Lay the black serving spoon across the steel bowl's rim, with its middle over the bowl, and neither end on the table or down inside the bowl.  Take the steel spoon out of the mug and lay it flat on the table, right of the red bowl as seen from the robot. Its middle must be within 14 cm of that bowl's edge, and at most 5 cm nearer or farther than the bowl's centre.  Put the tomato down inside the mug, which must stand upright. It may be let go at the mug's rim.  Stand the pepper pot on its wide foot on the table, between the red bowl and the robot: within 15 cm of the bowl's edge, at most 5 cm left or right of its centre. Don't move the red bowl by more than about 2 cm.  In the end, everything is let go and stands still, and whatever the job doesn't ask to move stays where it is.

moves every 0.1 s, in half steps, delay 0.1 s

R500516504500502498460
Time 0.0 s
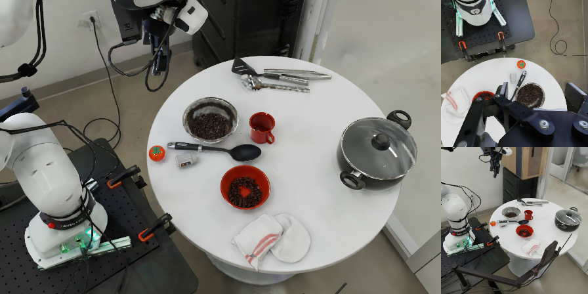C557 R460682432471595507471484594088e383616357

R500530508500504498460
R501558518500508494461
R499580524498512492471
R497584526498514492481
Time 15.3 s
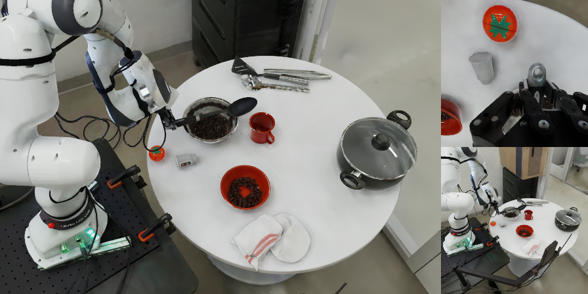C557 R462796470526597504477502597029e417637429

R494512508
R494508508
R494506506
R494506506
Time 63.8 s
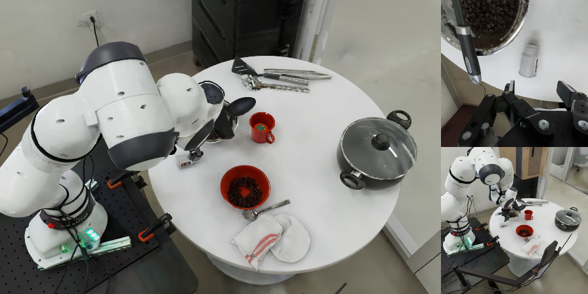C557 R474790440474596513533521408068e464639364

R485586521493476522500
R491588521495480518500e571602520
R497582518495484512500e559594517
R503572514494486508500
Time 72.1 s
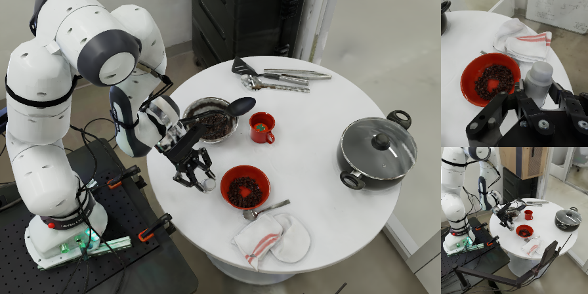C557 R494782401561564454437505423042e444628397

R492590468469542478490
R490596467467540480490
R495580478475530485490
R495578484481522489490
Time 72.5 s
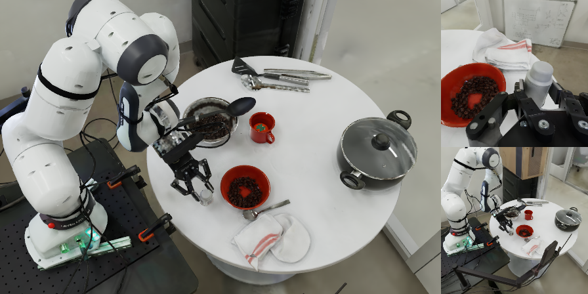C557 R492790396557549434424502435042e454641409

R497572488486516493490
R497564488488514493490
R497556490490512493490
R496550494490510493490
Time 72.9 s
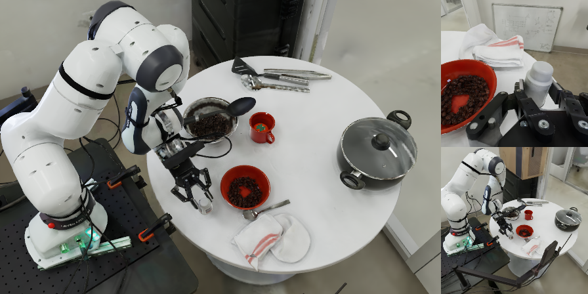C557 R491799393553544427419500441042e459652414

R496544496492508494490
R496540498494506494490
R498536500494504496490
R498534500496504496490
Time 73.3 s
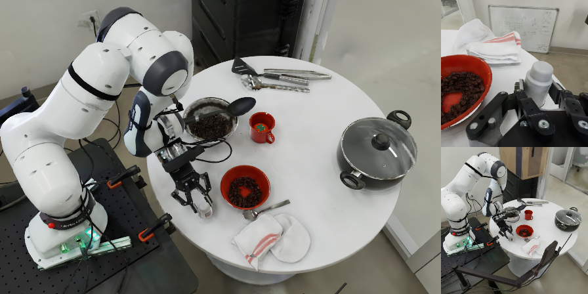C557 R490803392552542425418500443042e461658417

R500534500496504496490
R500530500496504496490
R500524500496502496490
R500520500496502496490
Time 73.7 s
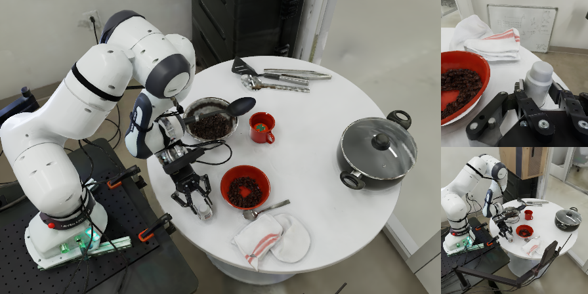C557 R490806392551542425417500444042e462660417

R500516500496502496490
R502514502496502496490
R502514502496502496490
R500514502
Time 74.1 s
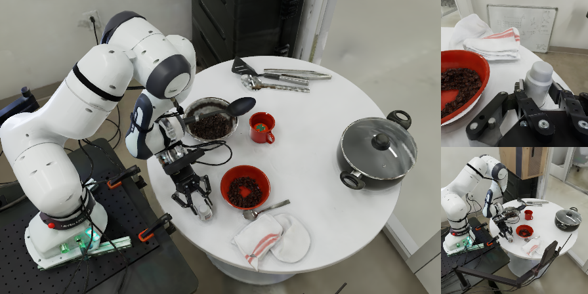C557 R490807392551541425417500444041e462662418

R498510500
R498506500
hold
hold
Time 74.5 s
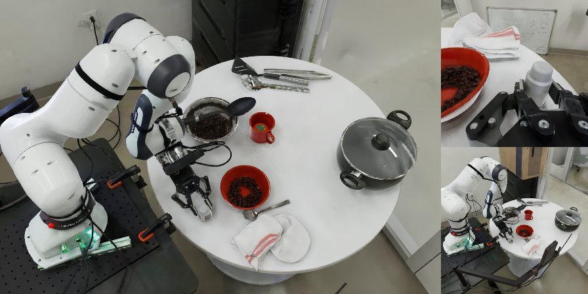C557 R490808392551539424417500444041e462664420

R502496498
R500496498
R500496498
R498496500
R498496500
R498496500
R498496500
R498496500
R498496500
R498496500
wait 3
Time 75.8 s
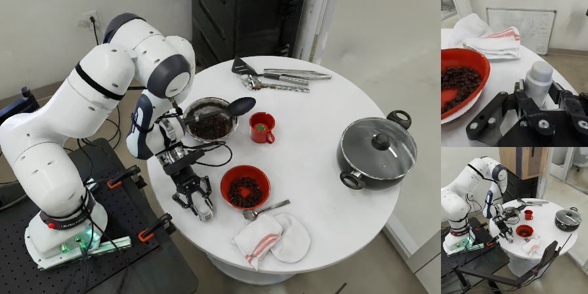C557 R490808392551539424417500444041e462664420

hold
hold
hold
hold
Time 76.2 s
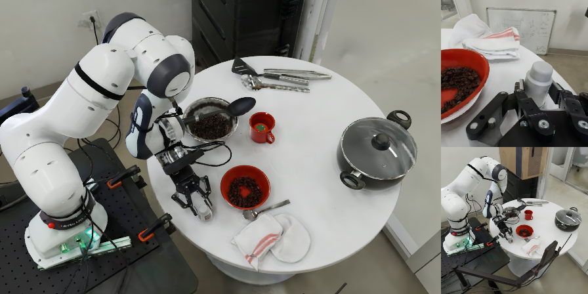C557 R490808392551539424417500444041e462664420

hold
hold
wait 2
R502502500500500500521
R502500500500500500521
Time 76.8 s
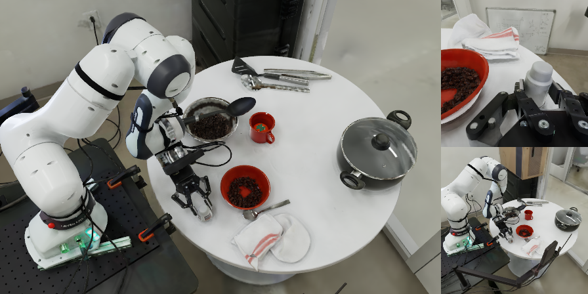C557 R490808392551539423417500445041e462664420

R502500500500500500521
R502500500500500500513
hold
hold
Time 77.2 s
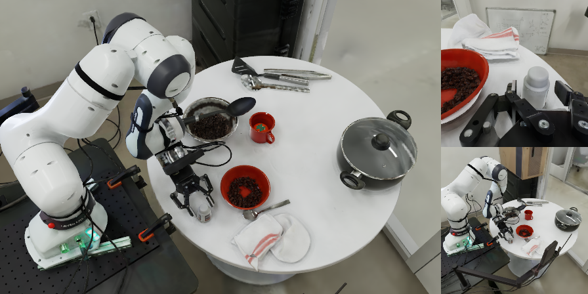C557 R490808392551539423417500445062e462663420

hold
R498490504
R495480510
R487456521502498502500
R478432529
R476408529511498509500
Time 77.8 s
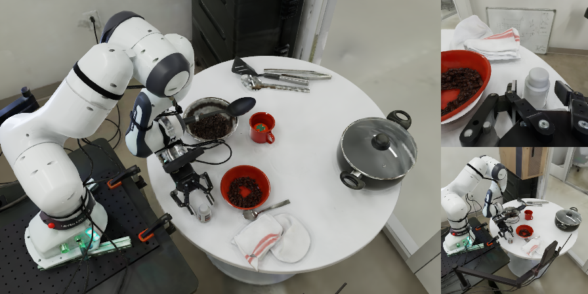C557 R490806394551540424417501445062e461661419

R477392525517498513500
R483384517527500518500
R484382509535500524500
R486382503538500526500
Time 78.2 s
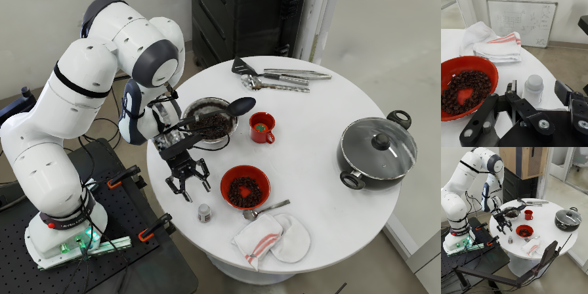C557 R487794399548550428417500444062e455646412

R486384499538500526500
R486402497529498518500
R484420499523498515500
R484450501514496507500
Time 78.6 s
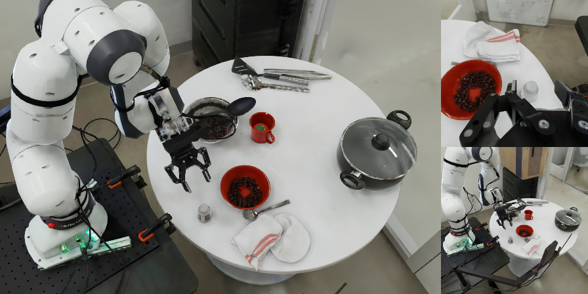C557 R487780400540567438416500446062e443627397

R484474503508496506500
R488490503
R490500505
R494502504
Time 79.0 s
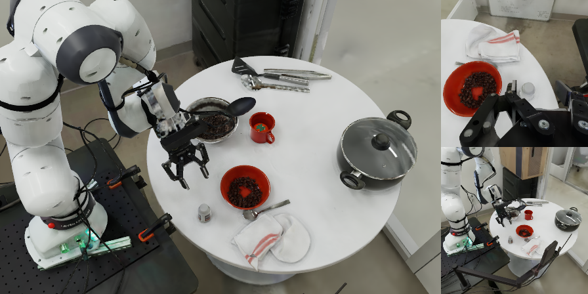C557 R485775399540570441417501444062e435622392

R496502506
R498500506
hold
hold
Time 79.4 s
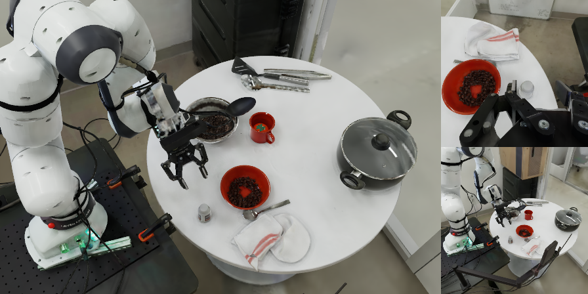C557 R485775400539571442417500444062e435622392

hold
hold
hold
hold
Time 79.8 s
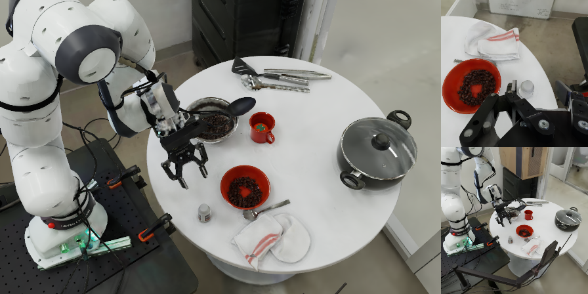C557 R485775400539571442417500444062e435621392

hold
hold
hold
hold
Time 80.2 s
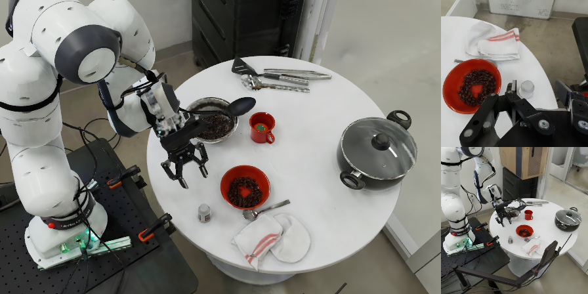C557 R485775400539571442417500444062e435621392

hold
hold
hold
hold
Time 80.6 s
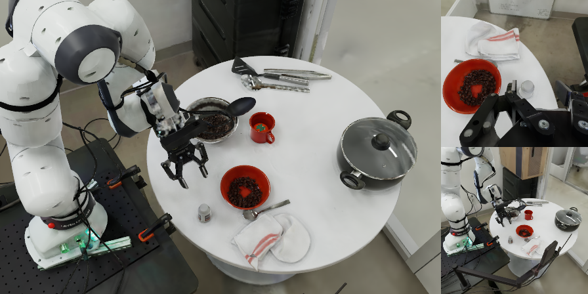C557 R485775400539571442417500444062e435621392

done
